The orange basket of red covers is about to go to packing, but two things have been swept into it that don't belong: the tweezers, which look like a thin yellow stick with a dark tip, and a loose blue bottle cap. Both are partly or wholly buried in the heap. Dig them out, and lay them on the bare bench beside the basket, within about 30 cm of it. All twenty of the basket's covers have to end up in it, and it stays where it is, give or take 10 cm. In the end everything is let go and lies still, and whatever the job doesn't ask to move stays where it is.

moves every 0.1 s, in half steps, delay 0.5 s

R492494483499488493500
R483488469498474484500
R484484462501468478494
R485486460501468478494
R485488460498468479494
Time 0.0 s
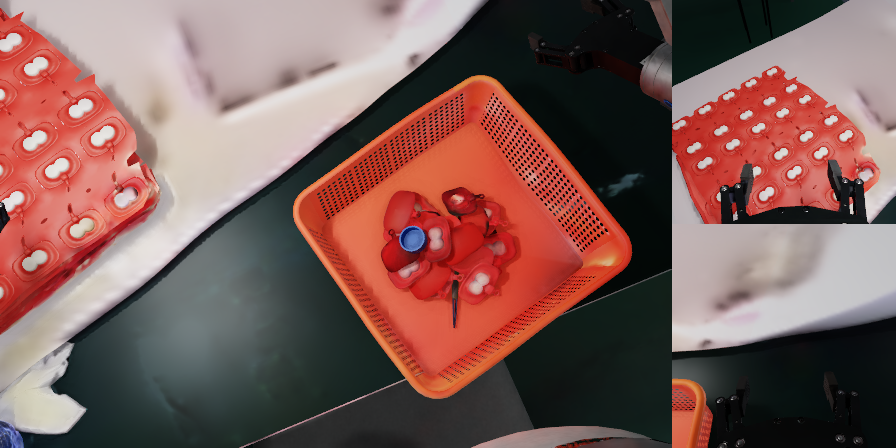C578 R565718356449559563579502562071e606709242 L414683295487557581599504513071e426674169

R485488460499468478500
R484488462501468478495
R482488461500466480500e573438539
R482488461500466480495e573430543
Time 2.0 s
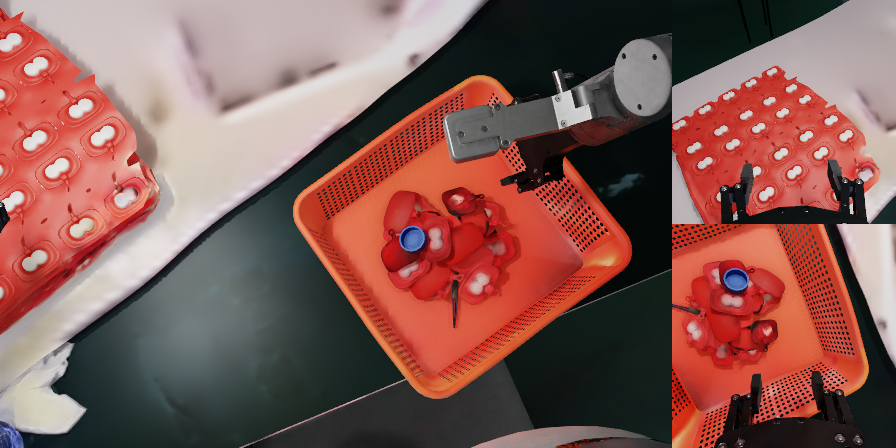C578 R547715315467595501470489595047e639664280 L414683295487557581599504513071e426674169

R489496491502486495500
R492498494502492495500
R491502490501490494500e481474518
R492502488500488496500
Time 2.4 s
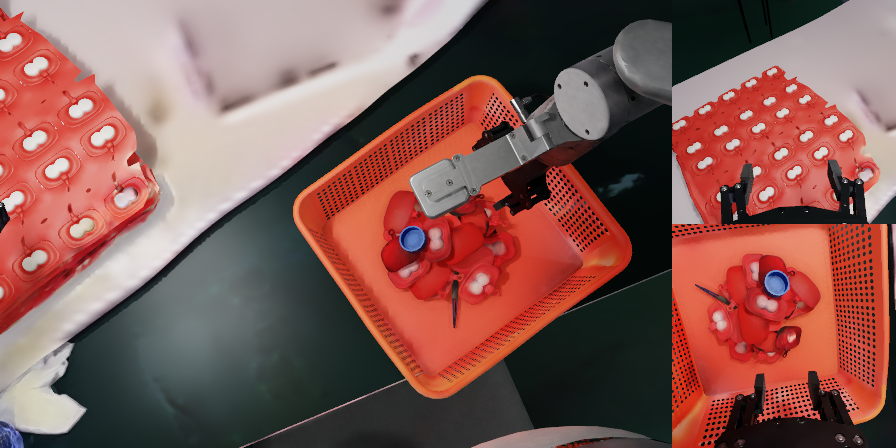C578 R544717308481598495449494586041e634655290 L414683295487557581599504513071e426674169

R493498495502490496500
R493502490500492496500
R493504490501490494500e479474517
R494504493501492494500e479468517
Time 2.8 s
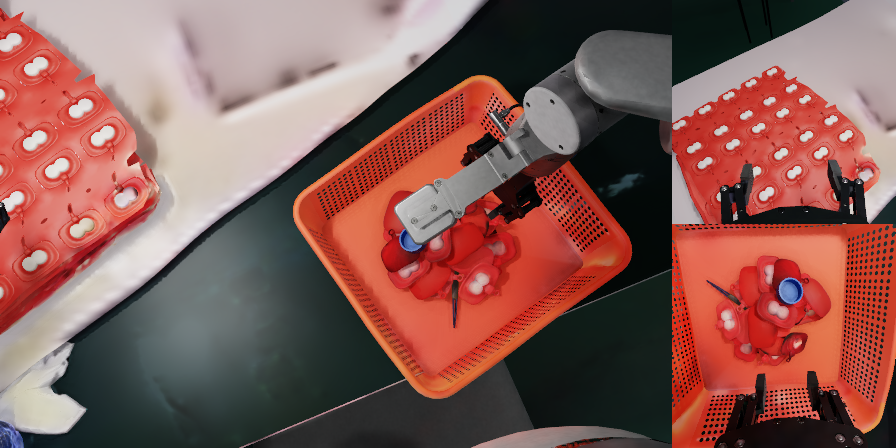C578 R542717305486599494441497580039e630650295 L414683295487557581599504513071e426674169

R495496502
R497496503
hold
hold
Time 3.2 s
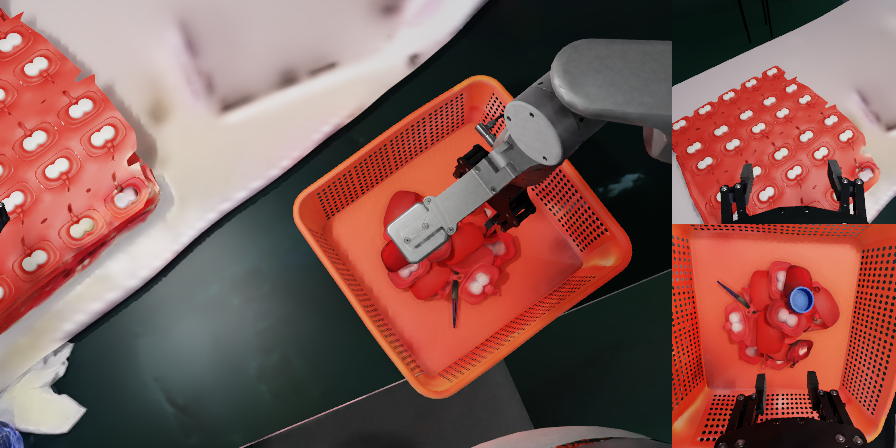C578 R541718302490599493435499576039e627648298 L414683295487557581599504513071e426674169

hold
R486512496501510498500
R475526493502520496500
R467536485501524494500
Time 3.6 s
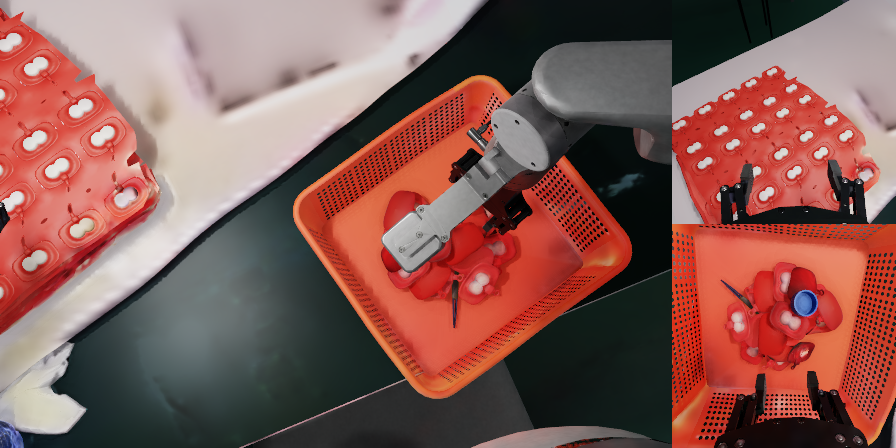C578 R540718302493599493433500574039e624644300 L414683295487557581599504513071e426674169

R463540484501528494500e445510526
R463538484501526494506e446508522
R472528494502520495506
R475524491502516496505
R488516492502508496500e462442516
R489506510508508497500e461440513
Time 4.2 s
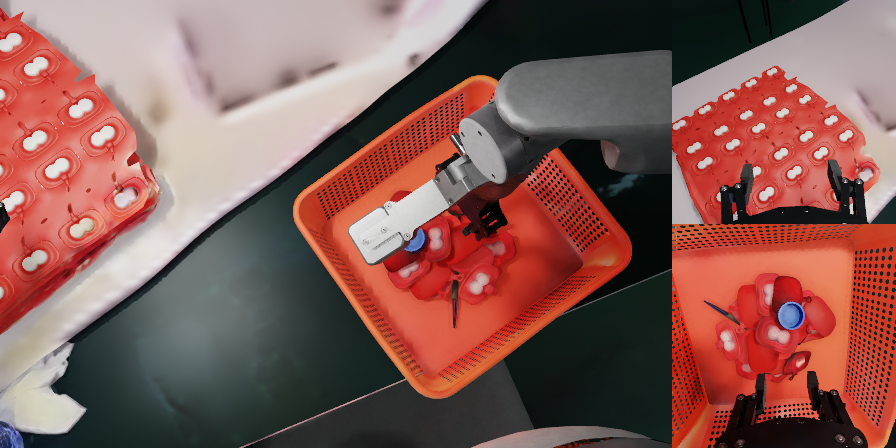C578 R535723301494600496446500584039e618646303 L414683295487557581599504513071e426674169

R485506509505510498500
R487506505503508497500
R489508500503506499500
R491508500503506499500
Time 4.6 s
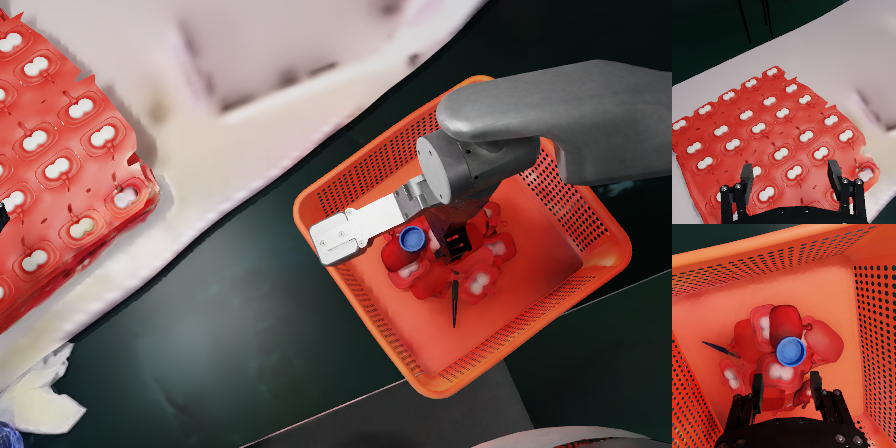C578 R530729297497600496459503591045e608645307 L414683295487557581599504513071e426674169

R492508499501506498500e476484505
R491508500501506498500
R492504503
R496504498e487490501
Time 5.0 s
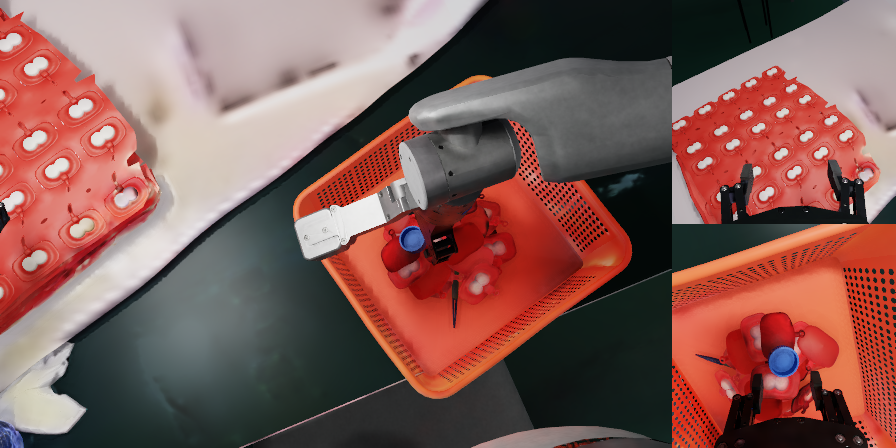C578 R527731298498600498465501594046e602637309 L414683295487557581599504513071e426674169

R497502497e488486501
hold
hold
hold
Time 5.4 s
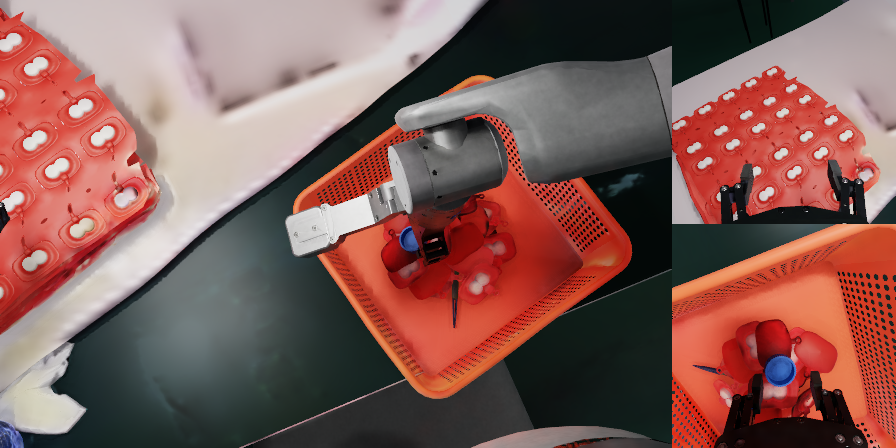C578 R526733298499600500469500595046e598635309 L414683295487557581599504513071e426674169

hold
R499504497501506498500
R498510495503510499500
R498514490500510500500
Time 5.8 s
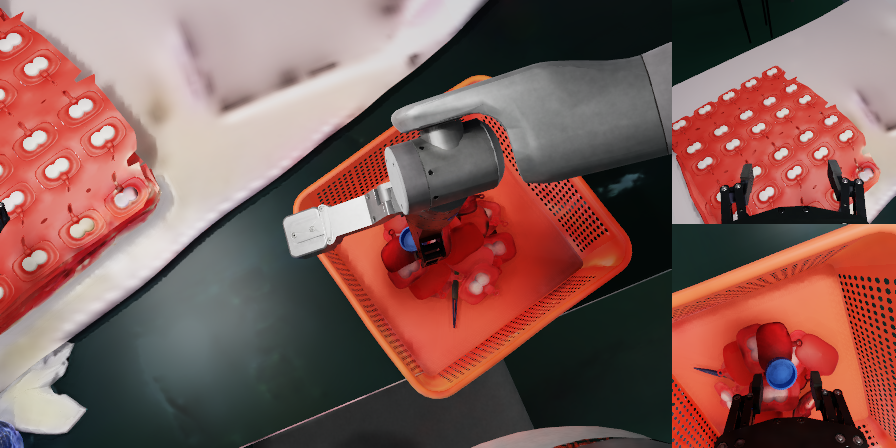C578 R525733298500600499470501595046e597634309 L414683295487557581599504513071e426674169

R500512491500508500500
R499512493500510500500e487496501
R499512493499510497500e484490502
R500510500
R498510499
R501508498e489482500
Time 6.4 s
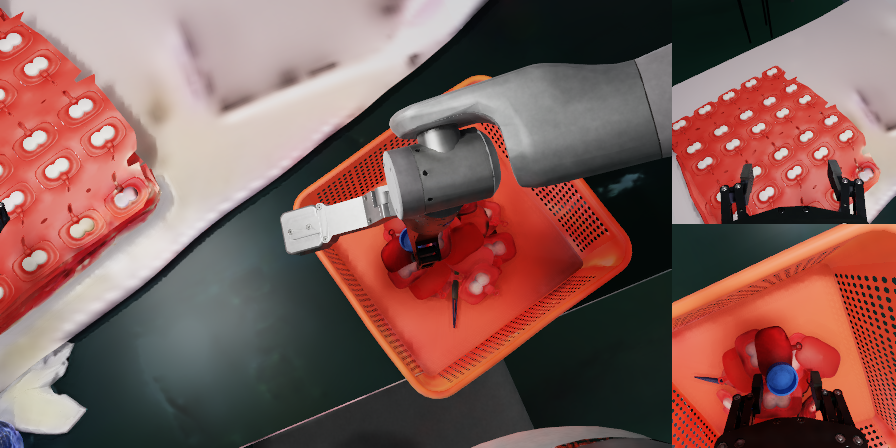C578 R525735298500600501476499597046e596636310 L414683295487557581599504513071e426674169

R501506498e491480500
R500498504
hold
hold
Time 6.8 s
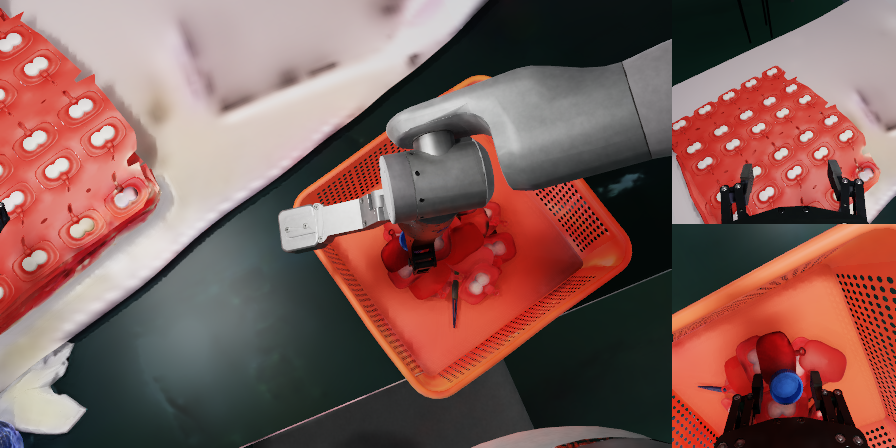C578 R524737297501600501481500598046e594635310 L414683295487557581599504513071e426674169

hold
R500500500500500500490
R500502500500500500490
R500504500500500500460e486470498
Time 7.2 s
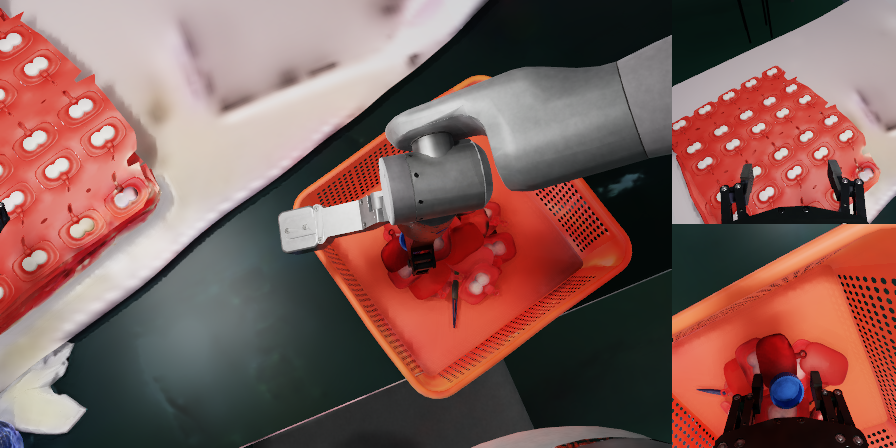C578 R524738297501600500481500598046e593634310 L414683295487557581599504513071e426674169

R500504500500500500463e479462497
R499498506504498500470
R498498504502498501470
R500482500500500500470
R502466501
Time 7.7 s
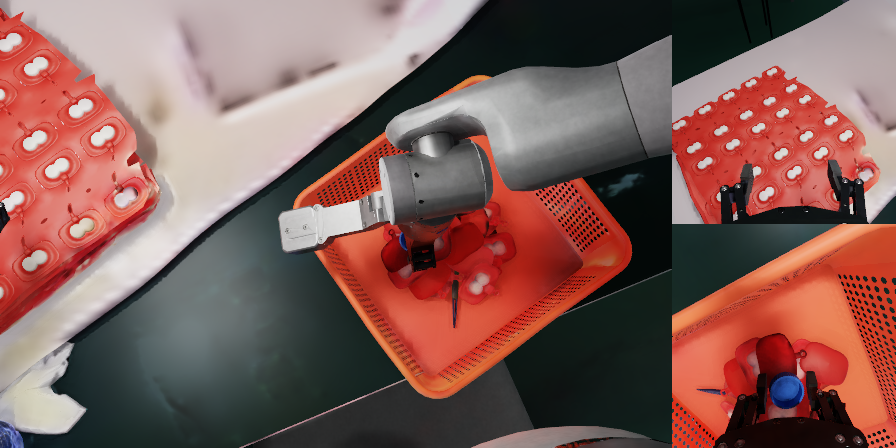C578 R525738296501600500481500598034e592633310 L414683295487557581599504513071e426674169

R501454503e503446488
R505450504e503434484
R512430508
R517414505
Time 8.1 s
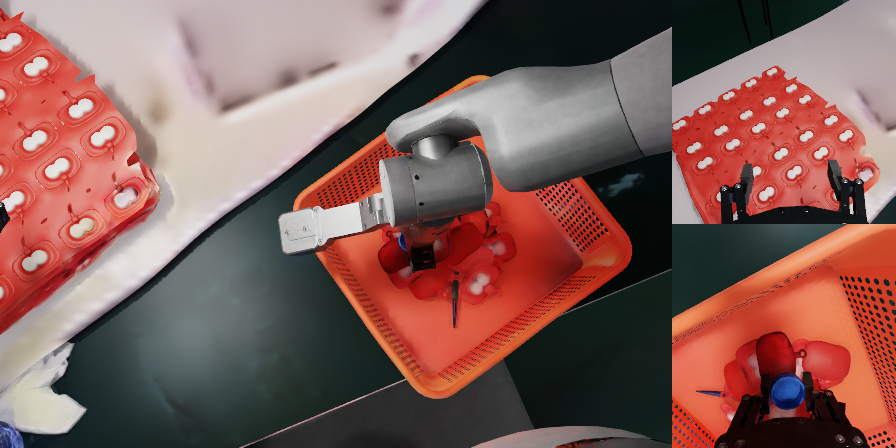C578 R525738296501600500481500598031e590628309 L414683295487557581599504513071e426674169

R510442507
R500480509e507476490
R499498502e496486494
hold
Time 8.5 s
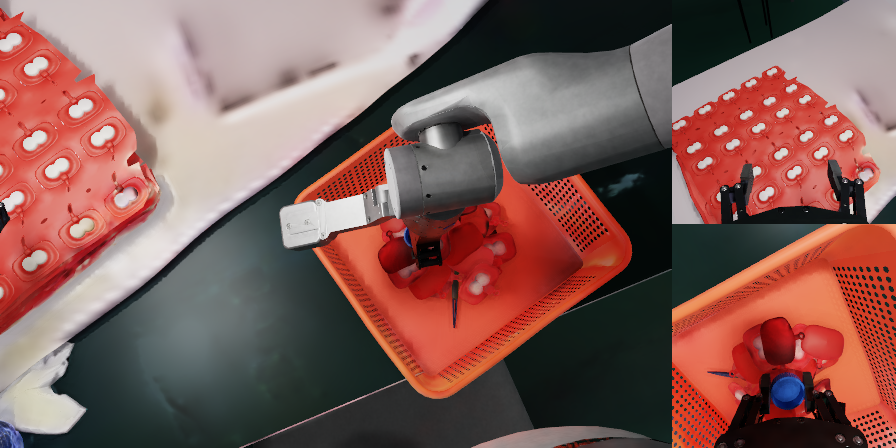C578 R526729296501600500481500598031e591620307 L414683295487557581599504513071e426674169

hold
hold
hold
R487490490500492500490
